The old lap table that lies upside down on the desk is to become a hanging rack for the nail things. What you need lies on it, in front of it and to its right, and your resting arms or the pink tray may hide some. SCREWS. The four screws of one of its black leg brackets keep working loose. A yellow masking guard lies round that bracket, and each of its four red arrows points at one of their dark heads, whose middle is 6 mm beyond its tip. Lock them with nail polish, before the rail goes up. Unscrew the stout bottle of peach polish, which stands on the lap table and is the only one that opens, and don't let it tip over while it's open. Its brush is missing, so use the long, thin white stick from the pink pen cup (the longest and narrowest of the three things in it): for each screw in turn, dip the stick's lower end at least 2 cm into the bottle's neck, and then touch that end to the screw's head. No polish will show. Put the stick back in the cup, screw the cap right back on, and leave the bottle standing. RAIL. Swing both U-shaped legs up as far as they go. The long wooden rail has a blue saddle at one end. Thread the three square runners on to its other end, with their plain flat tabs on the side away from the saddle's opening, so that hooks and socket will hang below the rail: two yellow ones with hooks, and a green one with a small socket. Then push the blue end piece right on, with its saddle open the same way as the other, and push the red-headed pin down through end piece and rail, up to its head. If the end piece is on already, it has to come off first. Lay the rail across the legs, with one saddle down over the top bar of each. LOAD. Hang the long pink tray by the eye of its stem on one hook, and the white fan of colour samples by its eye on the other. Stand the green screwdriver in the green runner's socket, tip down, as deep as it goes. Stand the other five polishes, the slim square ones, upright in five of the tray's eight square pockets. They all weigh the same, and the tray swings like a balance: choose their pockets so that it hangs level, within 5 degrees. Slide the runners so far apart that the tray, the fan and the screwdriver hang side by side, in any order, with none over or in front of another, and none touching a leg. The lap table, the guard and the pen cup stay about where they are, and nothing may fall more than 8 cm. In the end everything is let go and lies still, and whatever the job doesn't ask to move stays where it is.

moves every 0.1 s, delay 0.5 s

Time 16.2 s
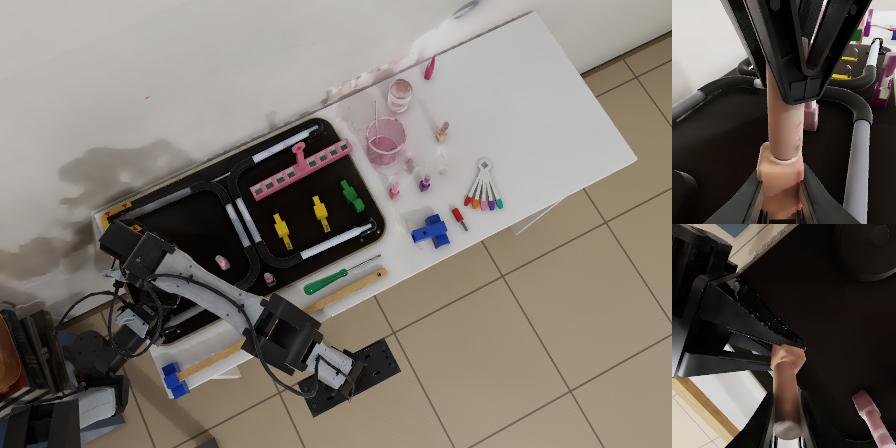C575 R414781288481598491493508599015 L412794289559519578578508438019

R499497501
R499497501
hold
R499502501
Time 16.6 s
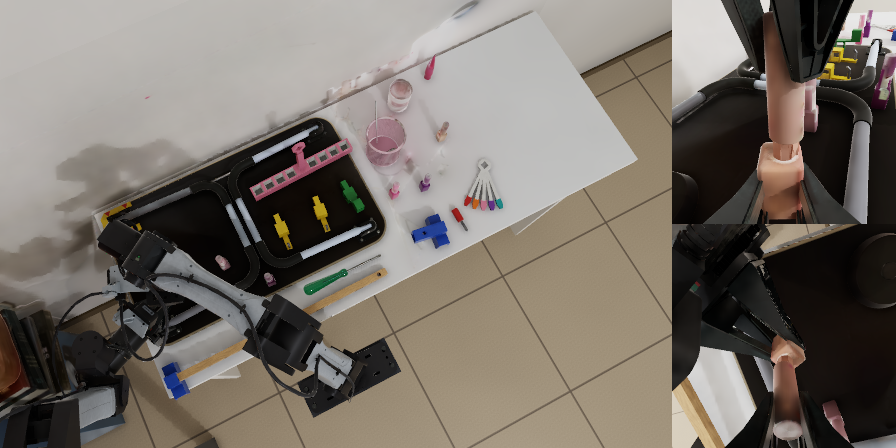C575 R414779289481598491481505598015 L412794289560519578578508438019

R499503500
R499503500
R499503500
R499503500
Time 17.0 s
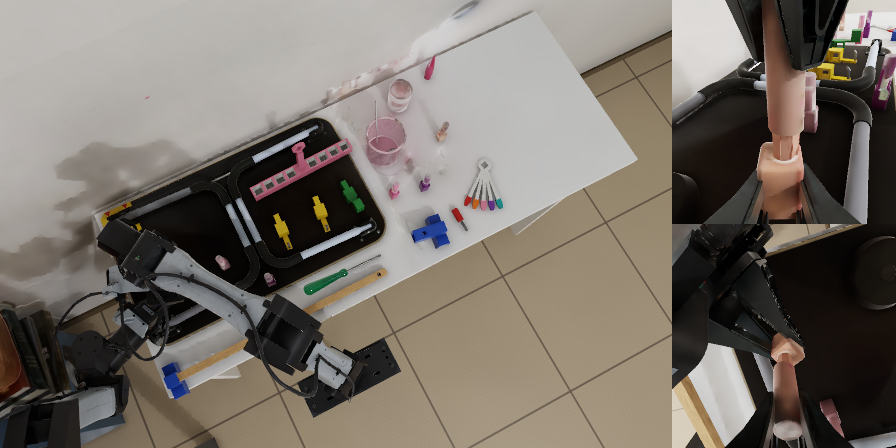C575 R414777289481598492480504598015 L412794290560518578578509438019

R499503500
R500495501
R502487501
R504479502
R505476501
R506477501
R506478501
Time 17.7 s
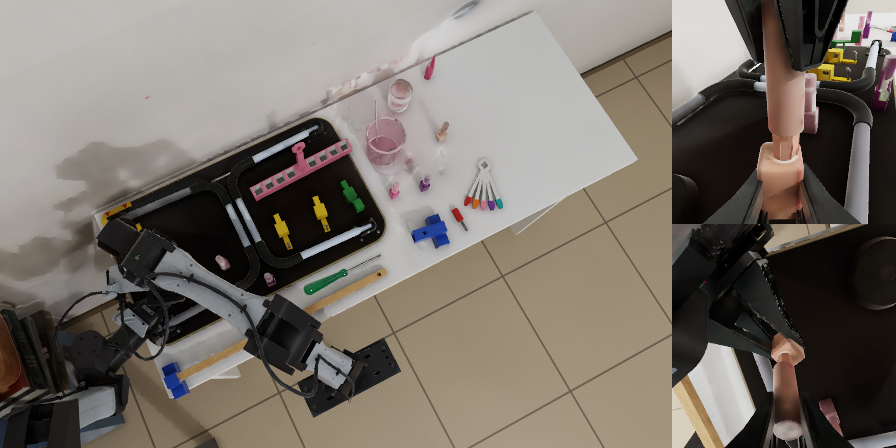C575 R414777289481598491479505598015 L413794290560518578578509438019

R500486507500503499500
R497493511499506497500
R490506520498512495500
R486515527497517493500
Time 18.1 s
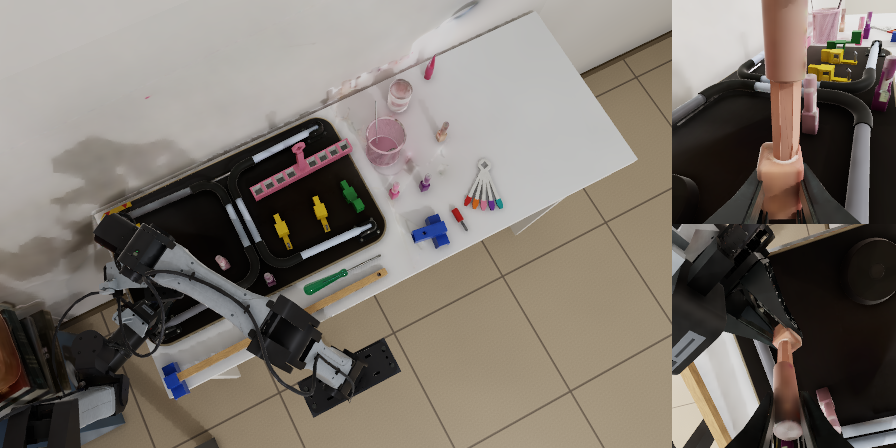C575 R415769290480598492480504598015 L413794290560518578578509438019

R491515522497516493500
R499517518498519493500
R505516515498522492500
R507517516499525493500
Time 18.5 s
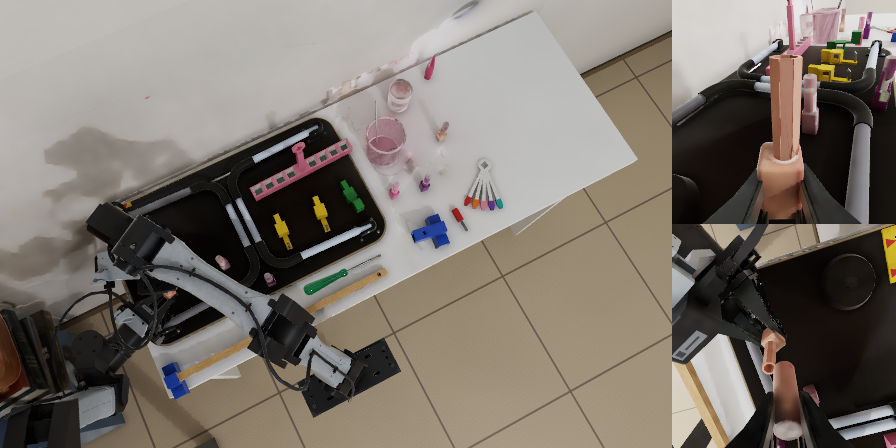C575 R410766296478597494484503599015 L413794290560518578578509438019

R507522519499528492500
R507525520499529492500
R506526520500529493500
R506527520500529493500
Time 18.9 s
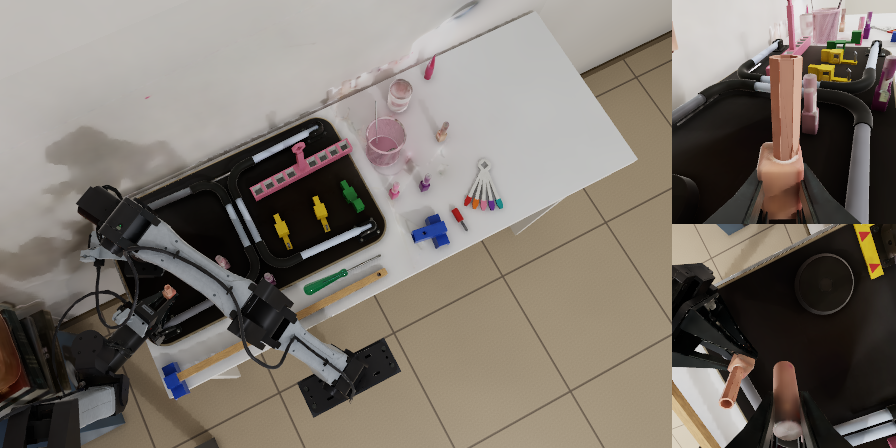C575 R408770302481598495501505600015 L413794290560518578578508438019

R506527521500529493500
R505527522500529493500
R506528522500530493500
R506526522501529494500
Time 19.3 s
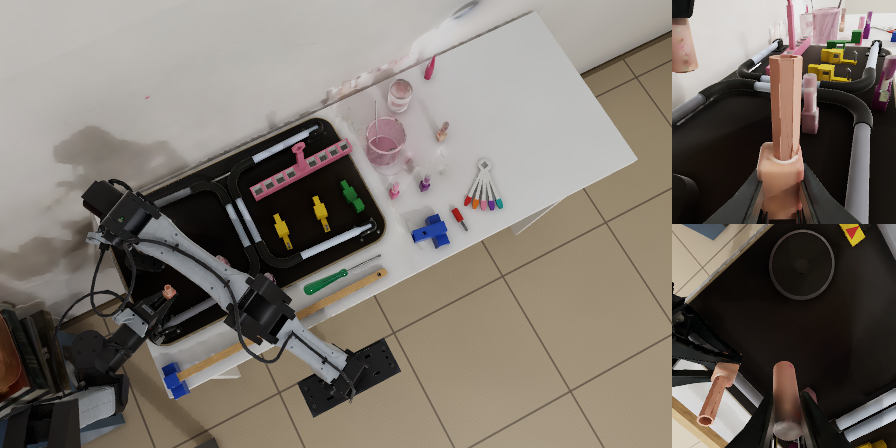C575 R410776307486599497526507596015 L413794290560518578578508438019

R505523522502528494500
R505521520502527495500
R505522519502525494500
R510520515502521495500
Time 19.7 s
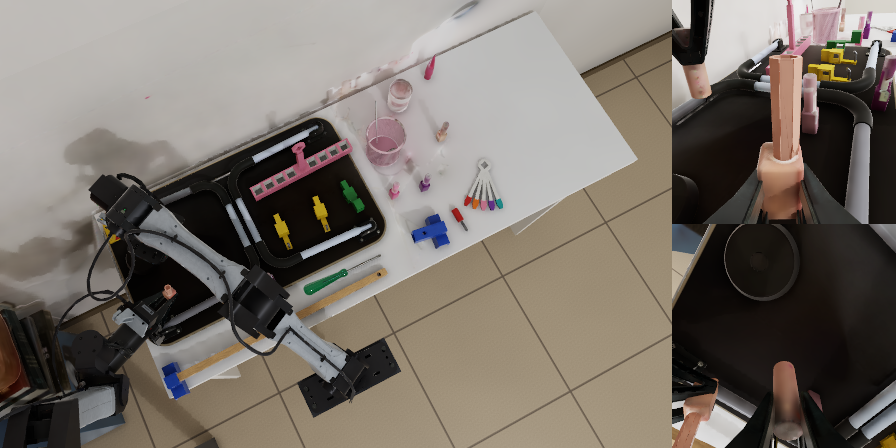C575 R411783312491600498548506588015 L413794290560518578578508438019

R515517511502518496500
R523516505502513497500
R526510501503510498500
R517495503506506502500
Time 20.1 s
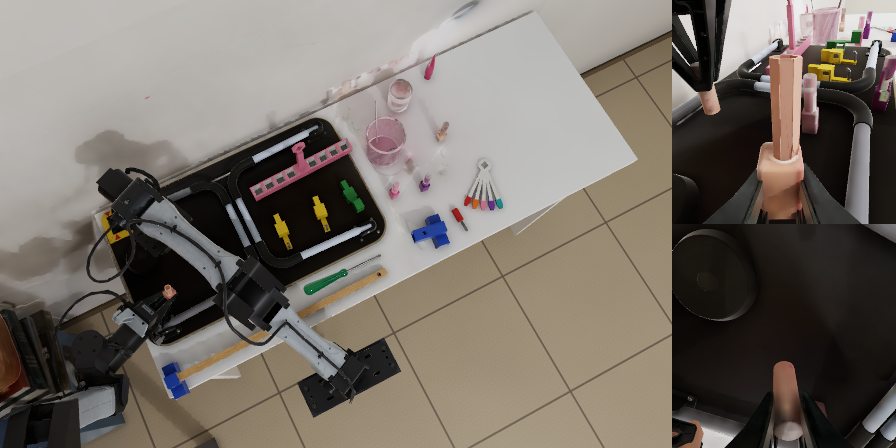C575 R412791318496600498569504572015 L413794290560518578578508438019

R510486506508505504500
R508488506508504504500
R509497504506503502500
R507502504505503501500
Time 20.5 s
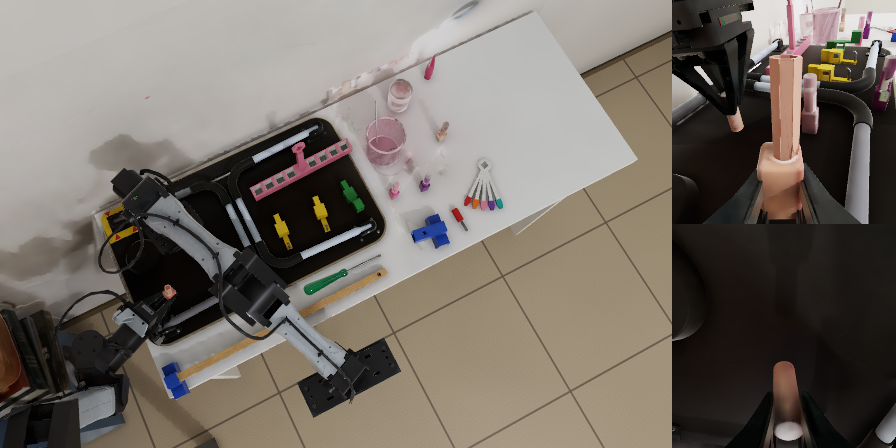C575 R419801317503600493577502564015 L413794290560518578578508438019

R503502505505502501500
R501498505505502501500
R502497504505502501500
R503499503505502500500
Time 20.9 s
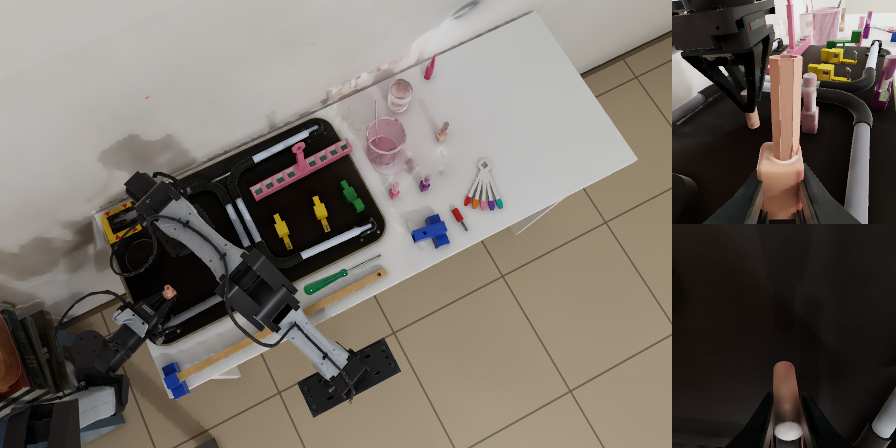C575 R422801317500600496578502562015 L413794290560518578578508438019

R504501503504502500500
R503500503504502500500
R503500503504502500500
R503500503504502500500
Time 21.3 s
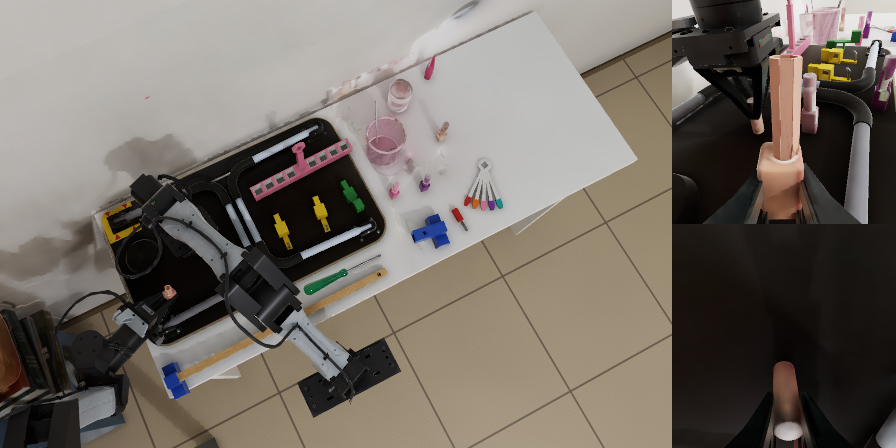C575 R422804317499600497578503562015 L413794290560518578578508438019

R503500503504502499500
R503500503504502499500
R504500502503502499500
R504500502503502499500
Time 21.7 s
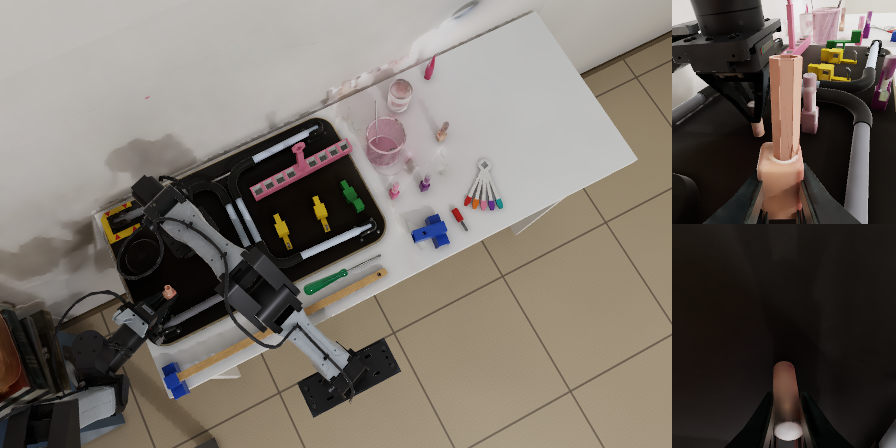C575 R422804317499600497578503562015 L413794290560518578578508438019

R504500503503502499500
R503500503503502499500
R502500503503501498500
R503500503
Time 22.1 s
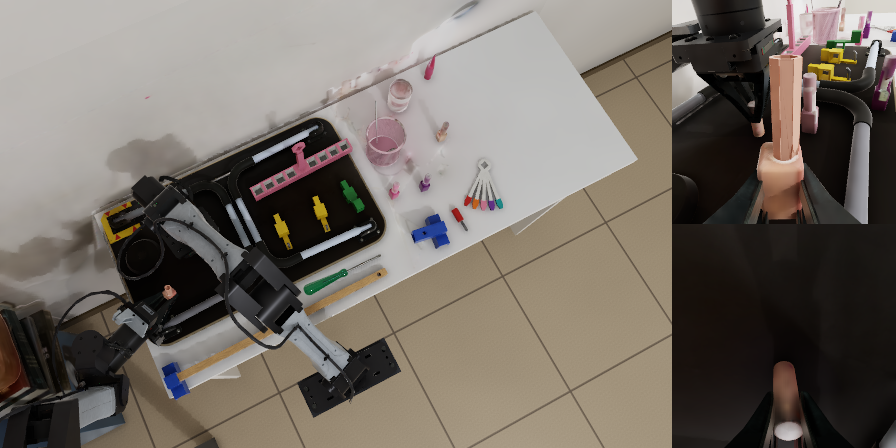C575 R422804317498600498579503562015 L413794290560518578578508438019

R503500503
R503500503
R503500503
R502500503
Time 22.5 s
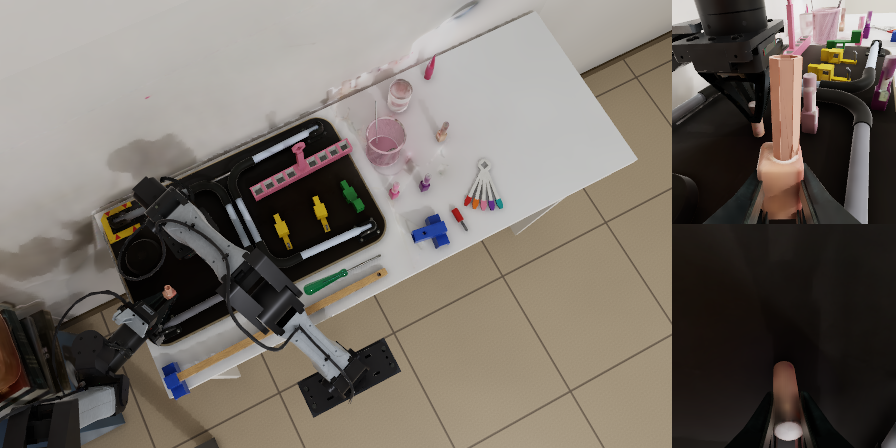C575 R422804317498600499580503560015 L413794290560518578578508438019

R502500503501500499514
R502500503501500499513
R501500501500500500509
R497500495496500502500
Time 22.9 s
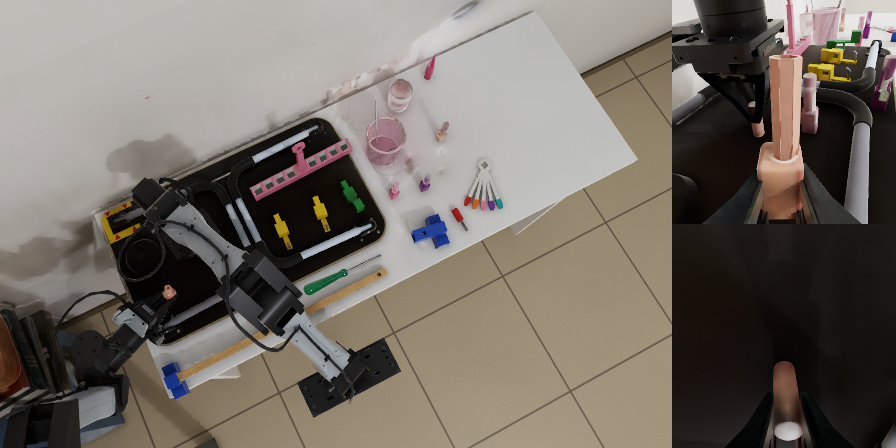C575 R422804317498600499580502561015 L413794290560518578578508438019

R495500492495499503500
R495500492495499503500
R495491493496499503500
R497482494497500502500
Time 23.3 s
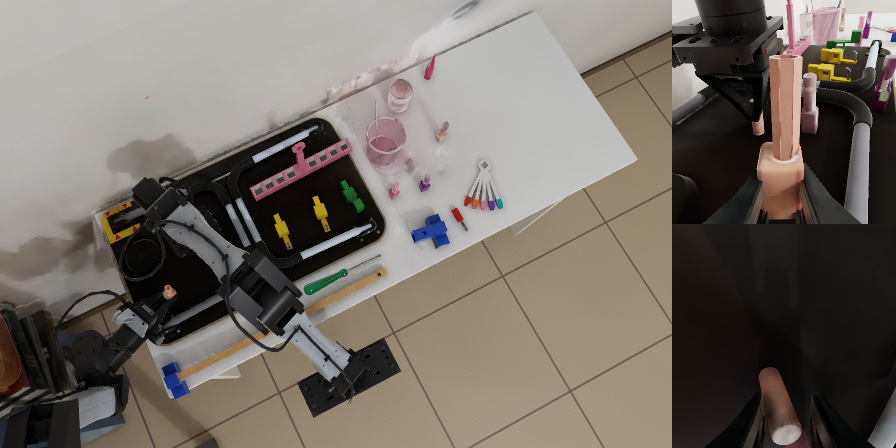C575 R424804320502600505580496560028 L413794290560518578578508438019

R498473496
R499468497
R508470499500500501500
R518473501501501502500
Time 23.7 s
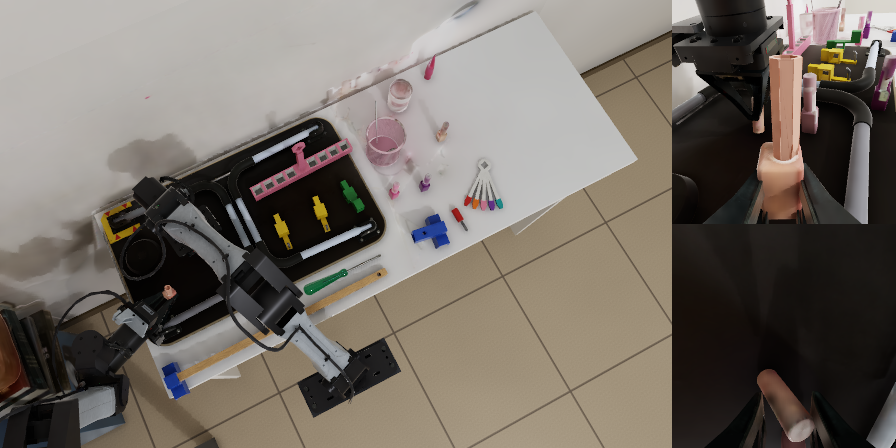C575 R424804319501600503580498560028 L413794290560518578578508438019

R531476506504503503500
R540475511508503505500
R538476515511503507500
R534479520513502508500
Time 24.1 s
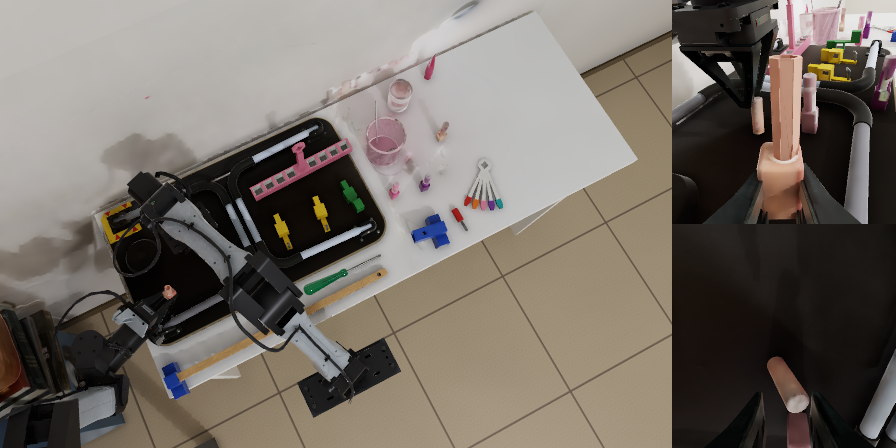C575 R422797320499600503580499560028 L413794290560518578578508438019

R531483524515502508500
R533485525516502508500
R521487520513500506500
R521485521514500506500
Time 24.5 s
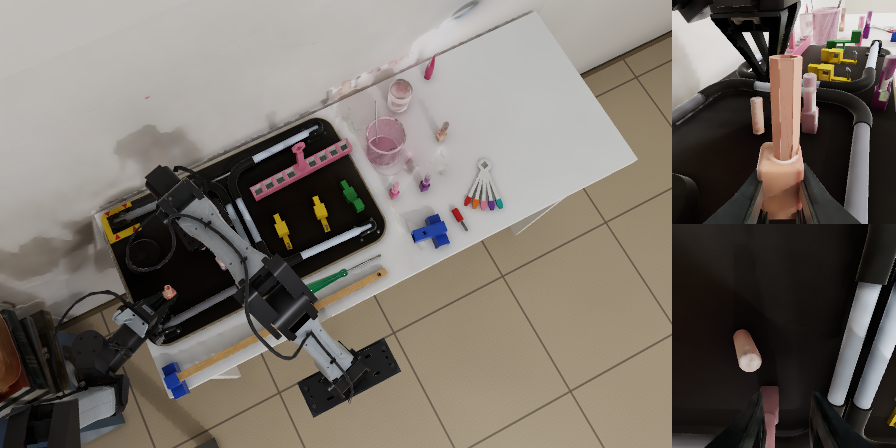C575 R435793321498600505584499555028 L413794290560518578578508438019

R522484523515500507500
R532485523516501507500
R524484520513501506500
R521483522514500506500
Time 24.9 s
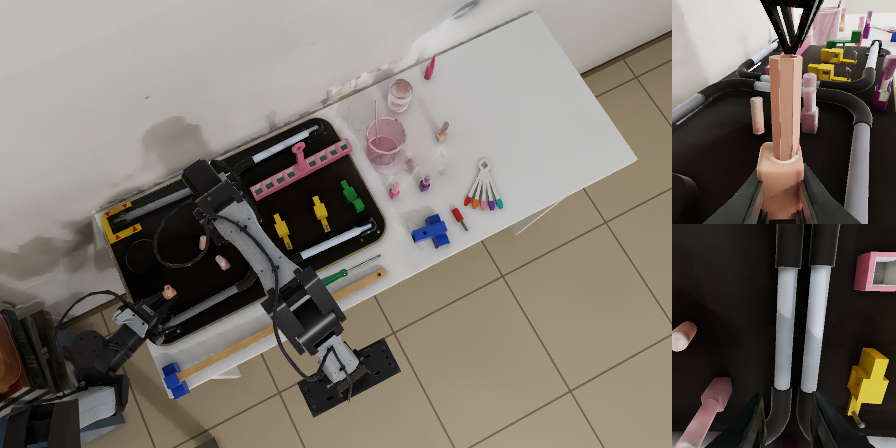C575 R448790325493599514587499550028 L413794290560518578578508438019

R522484522515500506500
R530486522515501506500
R523485519513501506500
R520482521514500506500
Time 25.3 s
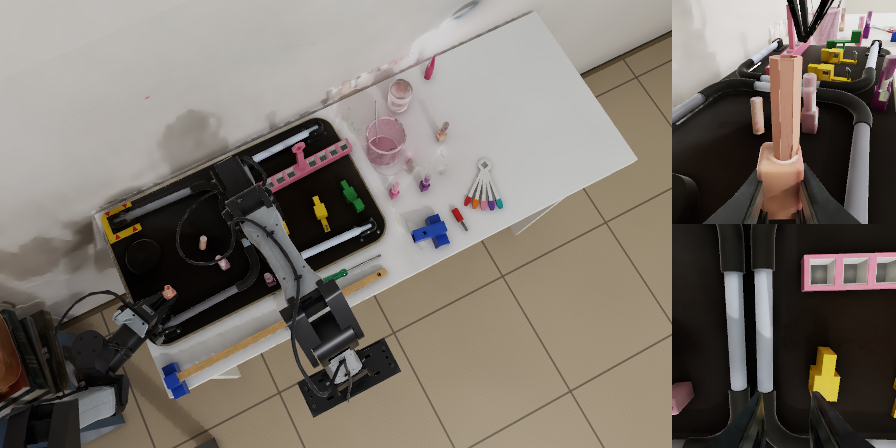C575 R458788330490597524589498546028 L413794290560518578578508438019

R521483521515499507500
R529483522515500507500
R521484519513499506500
R519481520514498506500
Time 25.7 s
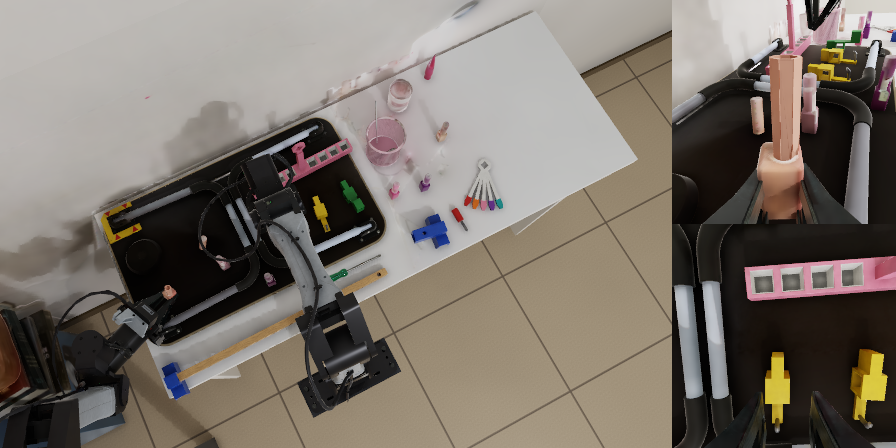C575 R469787335488594533591497541028 L413794290560518578578508438019

R520482521515498506500
R529482522516499506500
R521482519514499505500
R519481520514498505500
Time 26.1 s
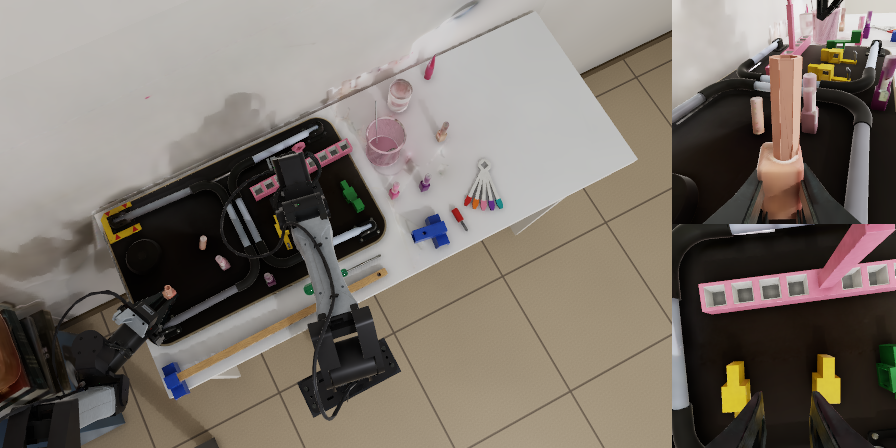C575 R480785339486590542593497536028 L413794290560518578578508438019

R521480521515498505500
R529479523516499506500
R522481518514499504500
R519480519514498504500
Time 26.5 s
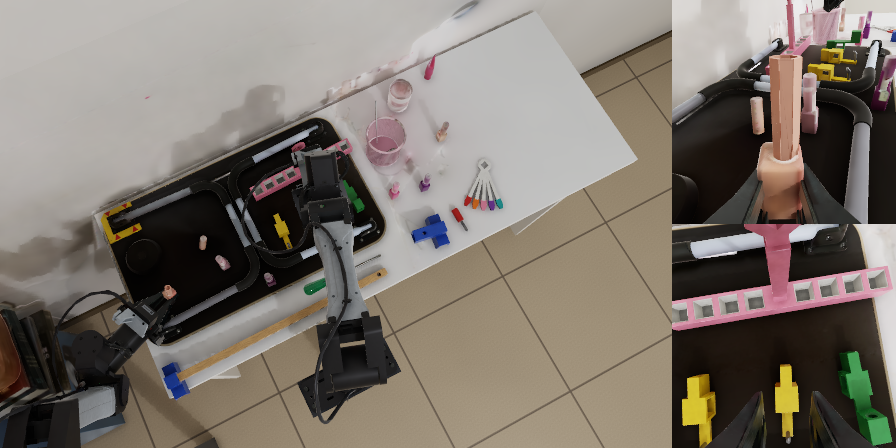C575 R490783344484585551594498533028 L413794290560518578578508438019

R521480520514497504500
R528480522514498504500
R522483519512498503500
R516485520510497502500
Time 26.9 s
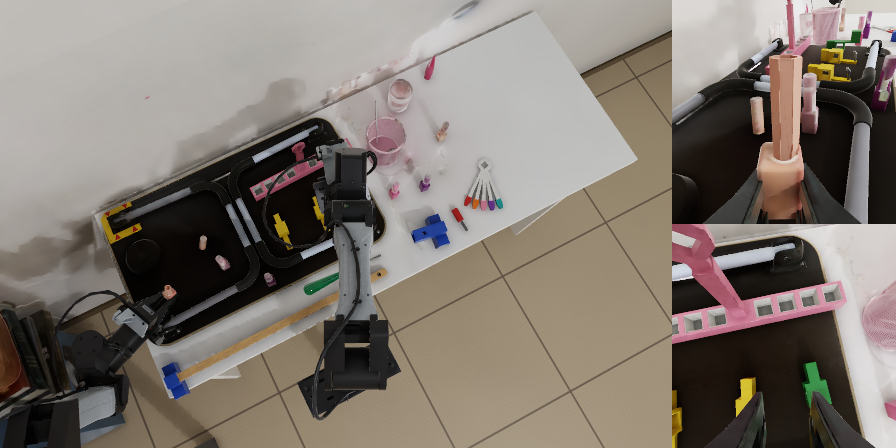C575 R500781349483580558596500529028 L413794290560518578578508438019

R512484520509496501500
R514483521509496501500
R516483519509497500500
R512485517508496500500
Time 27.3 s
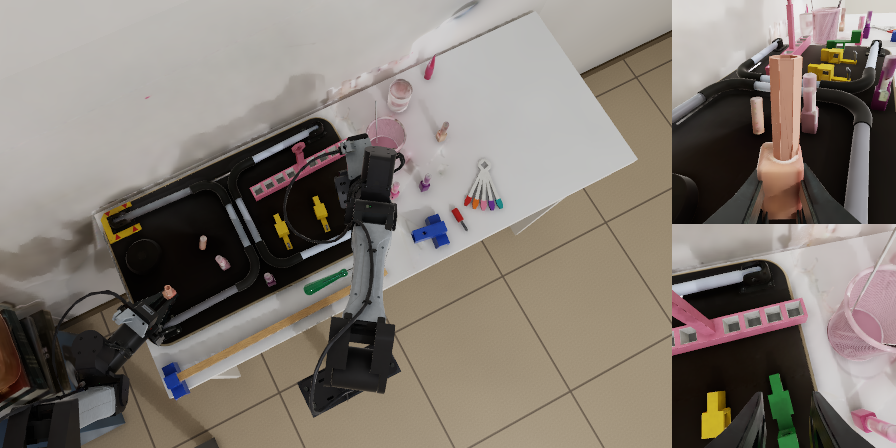C575 R509779352482575564597501526028 L413794290560518578578508438019

R505487514507496500500
R504487513507496500500
R504488512506497500500
R506487513506497500500
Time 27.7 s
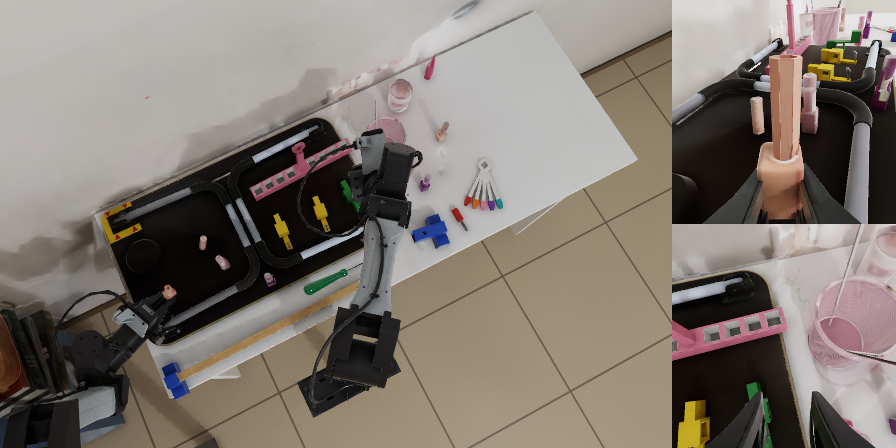C575 R515777355481573566597501526028 L413794290560518578578508438019

R507488513506497500500
R507489512505497500500
R505490510505497500500
R502491509504497500500
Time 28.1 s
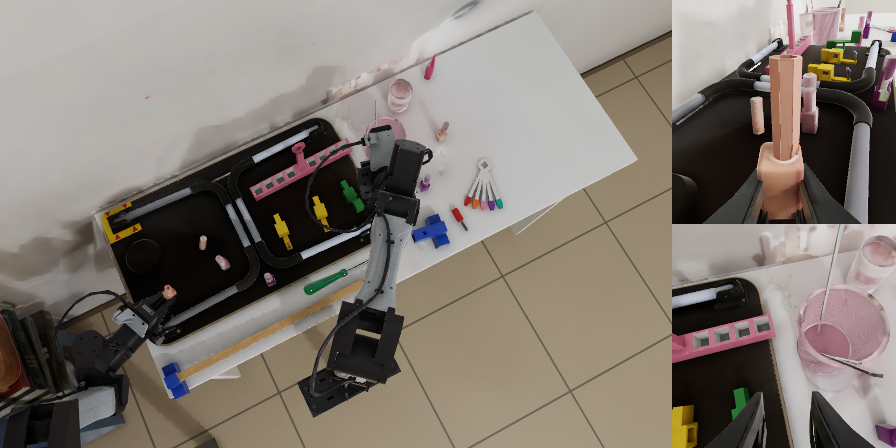C575 R517776357480571567596501527028 L413794290560518578578508438019

R499492507504497500500
R498492507504497500500
R498493506504497500500
R498493506504497500500
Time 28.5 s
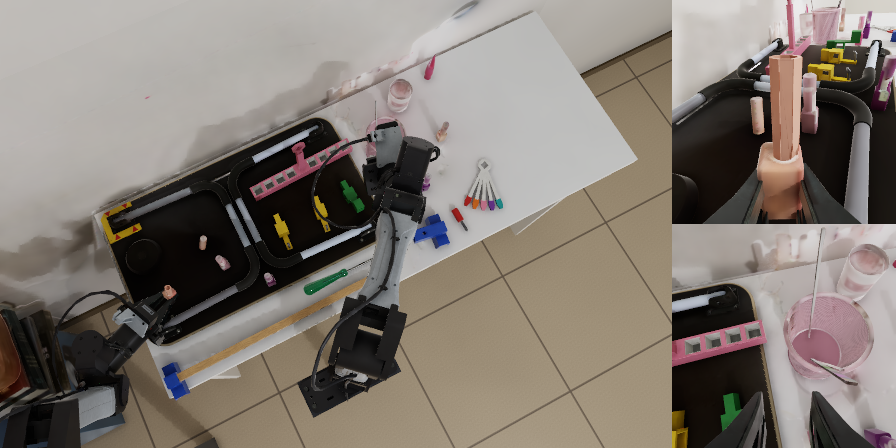C575 R520775358481570568596501526028 L413794290560518578578508438019

R499493506504498500500
R500494505503499500500
R500495504
R501497503
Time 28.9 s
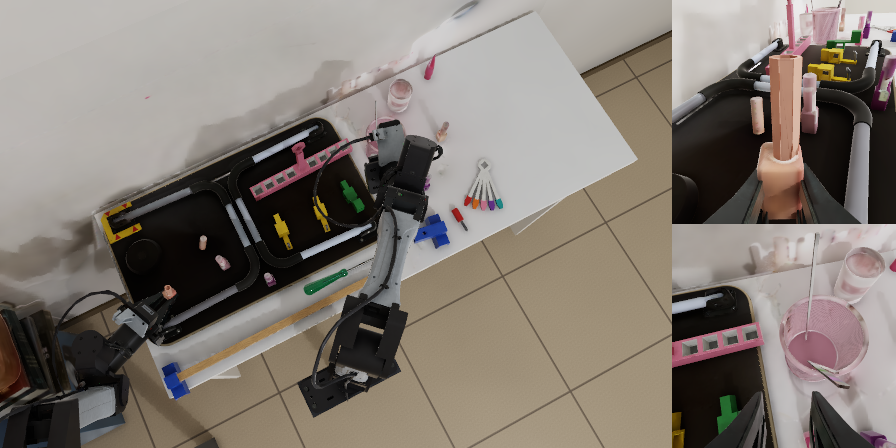C575 R520775359480570568596501527028 L413794290560518578578508438019

hold
hold
hold
hold
